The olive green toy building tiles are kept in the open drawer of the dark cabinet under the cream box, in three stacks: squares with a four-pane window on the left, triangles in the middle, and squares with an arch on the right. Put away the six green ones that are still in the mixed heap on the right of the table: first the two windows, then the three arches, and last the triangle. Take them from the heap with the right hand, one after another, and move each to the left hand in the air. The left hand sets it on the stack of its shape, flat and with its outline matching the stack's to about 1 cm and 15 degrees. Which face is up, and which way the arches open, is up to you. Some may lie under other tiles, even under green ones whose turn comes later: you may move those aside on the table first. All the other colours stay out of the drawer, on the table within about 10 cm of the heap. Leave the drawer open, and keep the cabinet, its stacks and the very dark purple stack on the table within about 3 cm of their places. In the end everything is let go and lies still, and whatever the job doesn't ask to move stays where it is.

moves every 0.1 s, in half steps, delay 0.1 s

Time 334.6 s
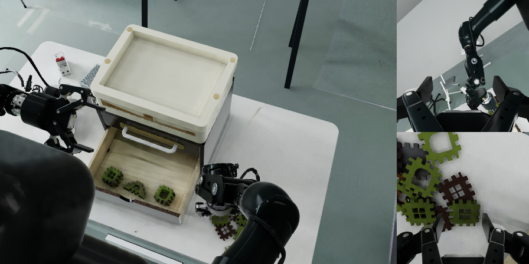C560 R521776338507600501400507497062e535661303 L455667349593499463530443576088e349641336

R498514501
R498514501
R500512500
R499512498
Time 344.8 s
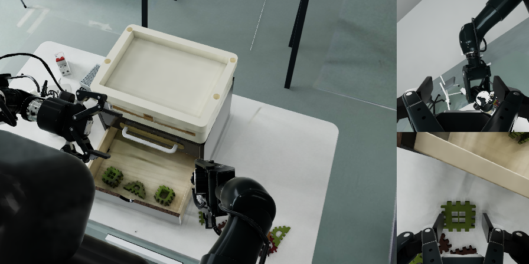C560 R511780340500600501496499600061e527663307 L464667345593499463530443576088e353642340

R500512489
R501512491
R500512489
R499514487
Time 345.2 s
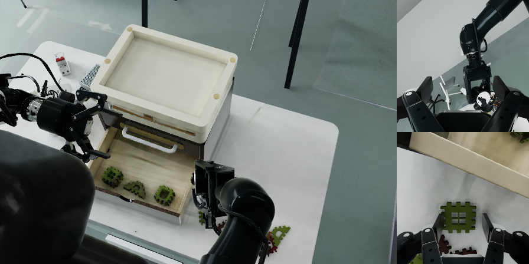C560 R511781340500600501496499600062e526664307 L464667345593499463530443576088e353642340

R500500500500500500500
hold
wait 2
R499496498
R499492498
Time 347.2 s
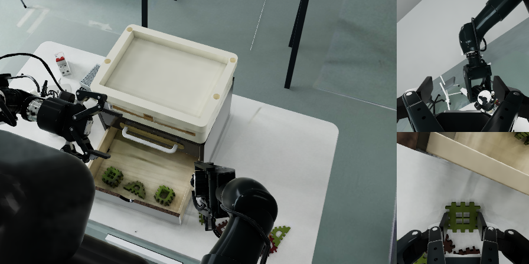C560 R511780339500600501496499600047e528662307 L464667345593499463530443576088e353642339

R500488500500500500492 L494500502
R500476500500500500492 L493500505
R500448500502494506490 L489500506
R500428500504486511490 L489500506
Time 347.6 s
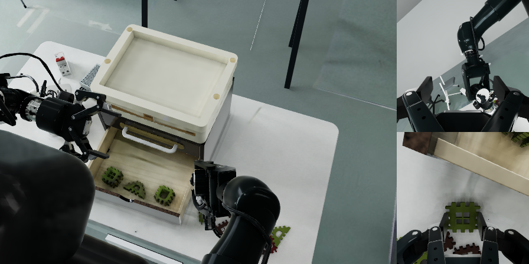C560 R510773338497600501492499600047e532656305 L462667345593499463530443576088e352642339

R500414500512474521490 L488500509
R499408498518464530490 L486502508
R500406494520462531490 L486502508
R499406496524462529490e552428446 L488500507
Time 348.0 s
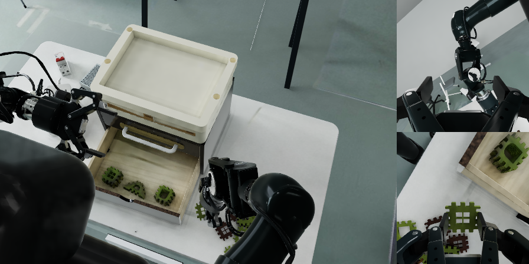C560 R508758337478597509470484594047e541644299 L460667346593499463530443576088e352642338

R494406496526464529490e546438442 L500500504
R493406498528464528490 L510500498
R489406500531466527490 L517500494
R487408501533468526490 L520498490
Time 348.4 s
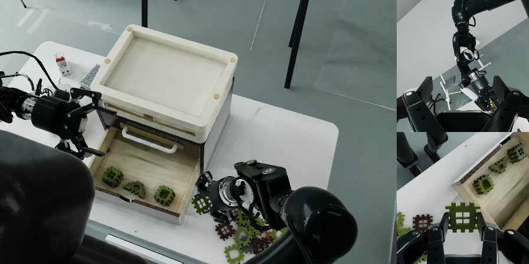C560 R505739337454587518451458576047e550634287 L461667346593499464529443577088e352642339

R481408501534468528490 L522498490
R479408501536470527490 L522498490
R477408502539472524490 L522498490
R475410501541474523490 L520498490
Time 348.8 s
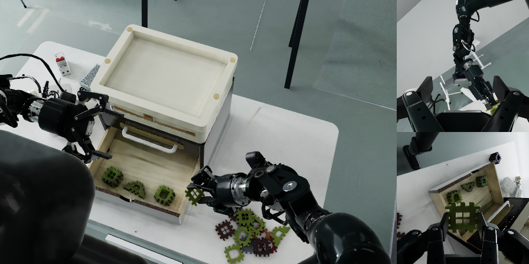C560 R500719337434570526445431547047e557632275 L466667344593499464529443577088e354643340

R471414498542476525490 L518498491
R469418497542478525490 L516498492
R467418498541480523490 L516498492
R464418501543482522490 L514498492
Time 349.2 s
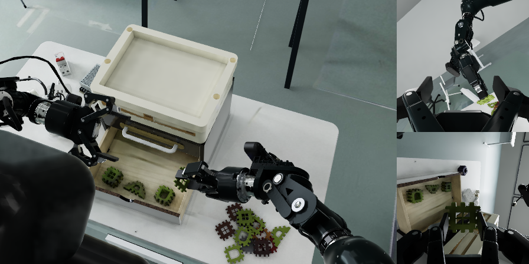C560 R492700338418548532453412511047e561635267 L469667343593499464529443577088e355643341

R461418504545486522490 L512498493
R458420503546488521490e513536482 L512498493
R454418503548490520490e512542487 L511498494
R454424503545492522490 L509498495
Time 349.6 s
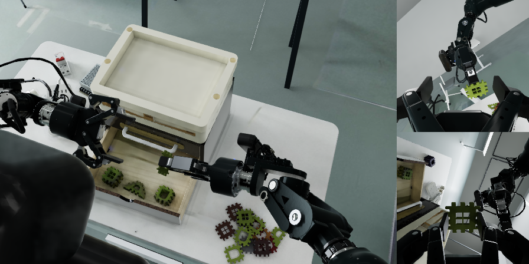C560 R483680340409522536467410472047e562639265 L471667342593499464530443577088e356644342

R454430503542494520490 L507498497
R453434505541496519490 L507498497e500510500
R455462506523498510490e500540517 L506498498e498510501
R459492509506498504490 L503500497
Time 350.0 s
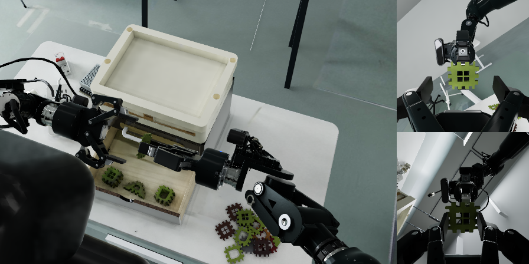C560 R473665341407501536478418446047e563644266 L472666342593499464529443576088e357645343

R476506505
R492506501
R501506502
R501506502
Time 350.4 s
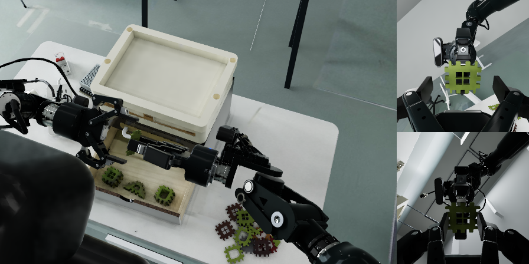C560 R470666342406500535479418446047e563647268 L473667342593499463529443576088e357645343

R501506502
R501506502
R501504502
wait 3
L496500500501498504460
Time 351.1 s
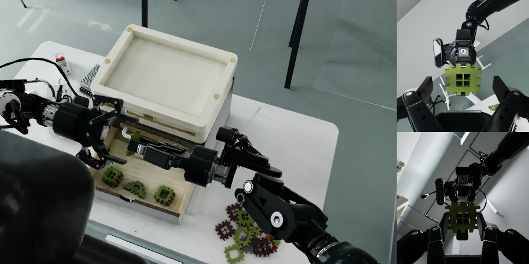C560 R470666342407500536479418446047e563647268 L473667341593500463530443576082e356645343

L493500498503498503460
L494498502503498501461
L498498505500498500480
L497500499500500500491
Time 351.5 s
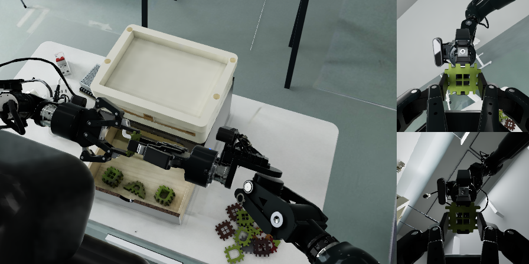C560 R470666342407500536479418446047e563647268 L472667342593501464530442576047e356644342

L497500499500500500491
L499500498500500500491
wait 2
R502500499500500500515 L494500502
R504500499500500500515 L489500504
R508500499500500500511 L473512514506500504490
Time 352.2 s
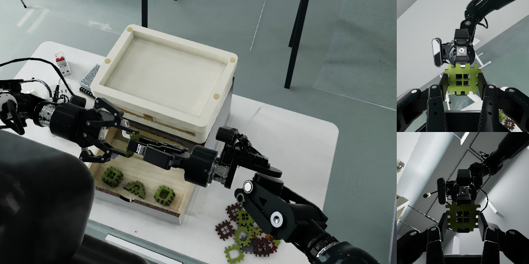C560 R471666342407500536479418446060e563648267 L470667341593502463531442575047e355644341

R511500494e505520485 L461524526512498508490
R522504490e507524474 L469558531526498518490
R534514487 L483586528538500526490
R531548497491502486500 L489592528543504529490
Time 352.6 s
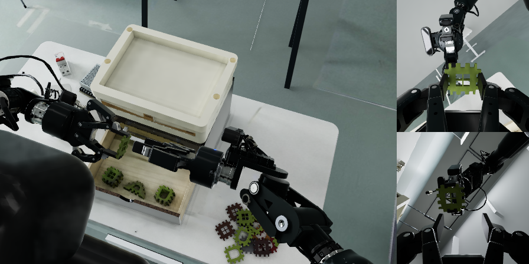C560 R475668341407502536478418447060e564649265 L464681345590524464542432560047e354643340

R524582506485502472500 L488592526543506529490
R524604508482502464500 L485592527541508529490
R525608510481500462500e497516510 L482590526541512529490
R529610508481500460500e497518514 L481588529539516530490
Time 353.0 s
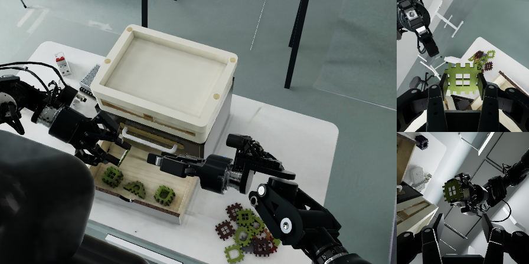C560 R481686342411527536458420457060e564650265 L460699350581551469559428537047e356642342

R534616504479502461500 L478588527537518531490e534490521
R541614501479502461500 L475586529536518533490e538486522
R546606502481502460500 L473584530536520533490
R554600501482502458500 L471580530534524532490
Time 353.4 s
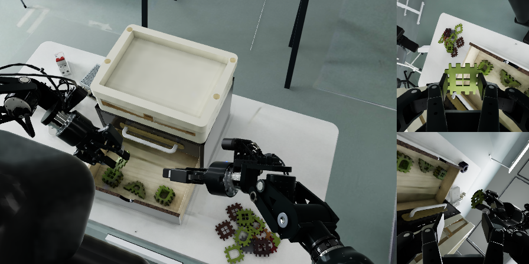C560 R491714343426561531432432473060e562651270 L453720356558579477581442504047e364641346

R558596500482502458500 L470580528532526533490
R564590499482502458500 L469576531530526534490e561486524
R567590496482502458500 L468574529529526536490e571482522
R573584496482502458500 L466570534527528537490
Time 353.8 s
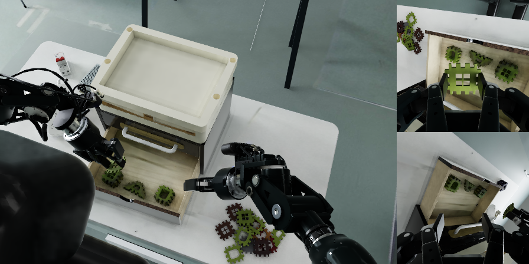C560 R506734342450584522413453484060e560652276 L445736362531594488591467477047e375641351

R579580494481502456500 L465568531523530538490
R583572494480502454500e475486548 L463570531521532539490e587502516
R584566491480504454500e471486552 L464572529519532538490e599506512
R588552496485502454500 L478584521512522525490
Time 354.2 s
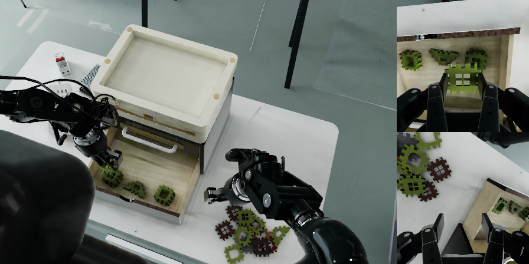C560 R525751339482598509402482493060e555652284 L437751368503600498589497454047e389645354

R590548494483502455500 L495596508505510513490
R571550495486502463500 L499582498
R549550499491500471500e463514544 L503558497e535532497
R519550495495500487500e472512532 L504536500e529514498
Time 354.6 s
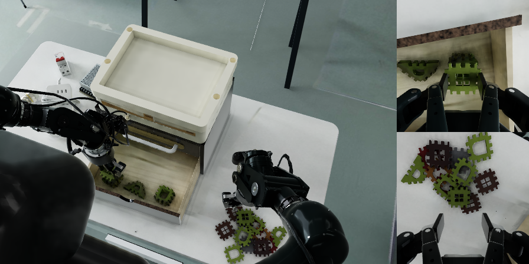C560 R539762337505600500400505496060e550654291 L436766369499600499588501452047e398652354

R501536504 L503524503
R496518506 L505512502
R498510494 L503504501
L503500503
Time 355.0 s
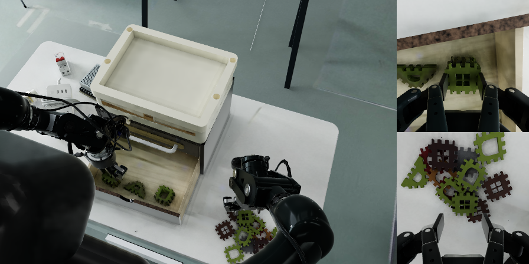C560 R539765338506600501400506496060e548656294 L436768369498600499588501452047e400653354

L503500503
L503500503
L503500503
hold
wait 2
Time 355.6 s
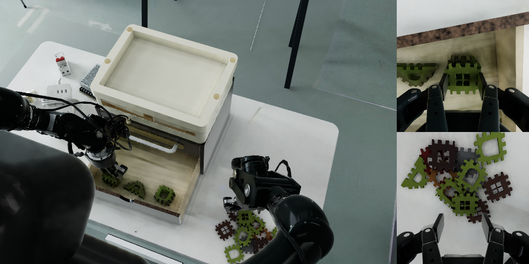C560 R539765338506600501400506496060e548656294 L436768369499600500588501452047e400653354

hold
R500508500 L502500499500500500514
R500516500 L502500499500500500511
R500530500 L500494500500500500507
R500540500 L500488500
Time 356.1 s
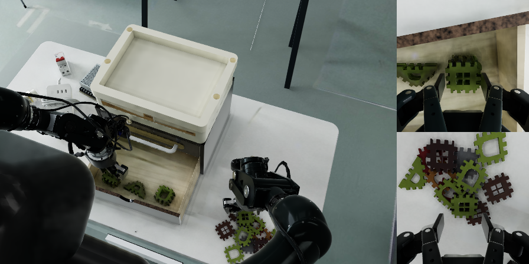C560 R539769338506600501400506495060e546659295 L436768369499600500588501452057e400652354

R499540498e479522517 L498474501
R499536498e479518517 L498462501
R500522504 L501436502e499434496
R500518504 L500414500e499416492
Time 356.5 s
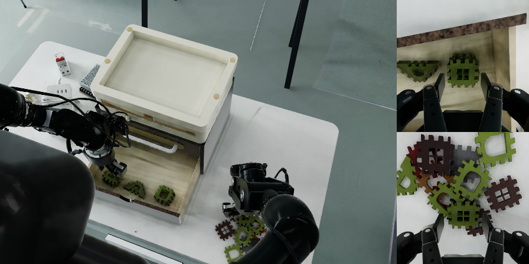C560 R539775337506600501400506495060e544662296 L436760368499600499588500452057e399647354

R501514502 L500426504
R501510502 L500448504
R501506502 L498476501
L498492501
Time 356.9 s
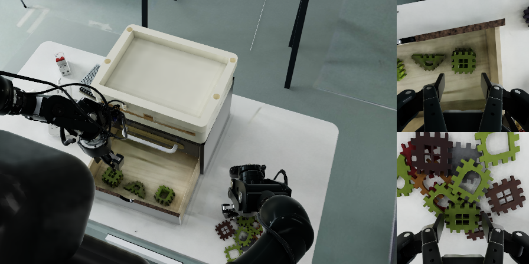C560 R539777337506600500400506495060e543664297 L436749369499600500588501452057e399637353

hold
Le506492498
Le506492498
hold
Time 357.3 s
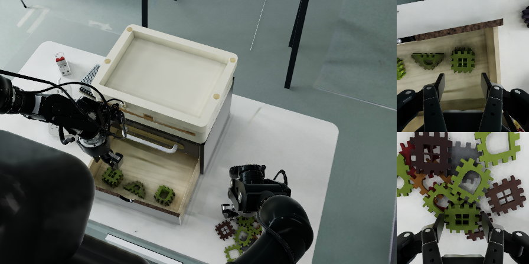C560 R539777337506600501400506495060e543664297 L436749369499600500588501452057e399636352

hold
hold
hold
R500500500499498498478 L500492500500500500531
R500500500499498498478 L502484499499500498531
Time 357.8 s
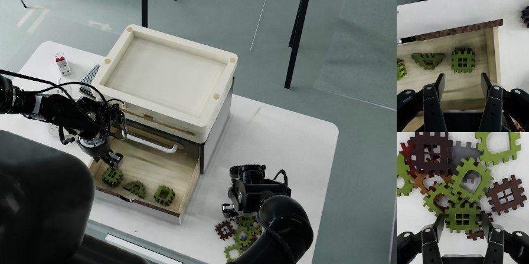C560 R539777337506600501400506495053e543664297 L436749369499600500588501452068e399635352

R500498500500500500486 L509474495496494491519
R502498499500500500492 L517468489494486483500e478472493
R502488499500500500493 L528460485490480474500e465470492
R498476501500500500493 L532454482486476469500
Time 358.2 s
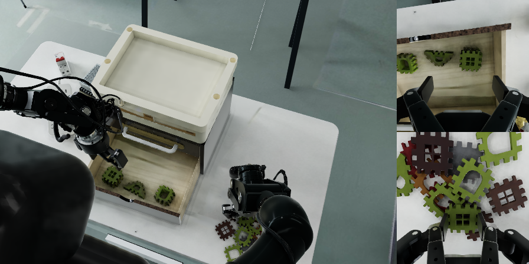C560 R539777336506600500400506495047e544662296 L441742365514599494591485462087e393631351

R486452509505500507490 L533446479482474468500
R472434517508498514490 L535442478481474467500
R438426523516496530490e530438478 L535440478479474467500
R407424527523496543490e535446468 L533438479477474468500
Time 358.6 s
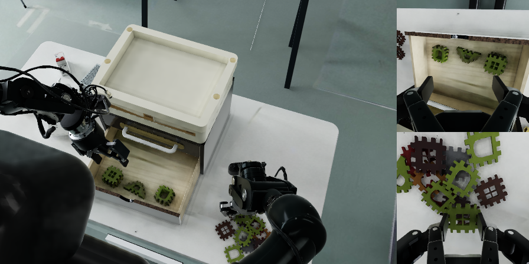C560 R531767338494600505400494494047e548656293 L448732360535592485591462481087e384628349

R404414524524496546490 L535434480475476467500
R406408523524496546490 L533434479473476468500
R414402522526498546490 L529432480472478470500
R415396519526496546490 L528430479472480470500
